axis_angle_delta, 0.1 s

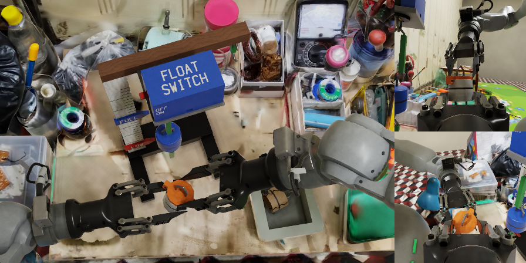R 349 -18 273, -1 82 -58, 99 -8 -13, 45. L 345 -6 237, 13 -99 2, -99 -13 10, 46. Camera 121 -30 1148, 36 -2 -93, -4 -100 0

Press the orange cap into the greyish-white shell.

right position: 0.0 0.0 -0.2; rotation: -0.16 0.25 -0.95 6.3; gripper: 0.0
left position: 0.0 -0.1 0.0; rotation: 0.16 -0.23 0.96 6.3; gripper: 0.1
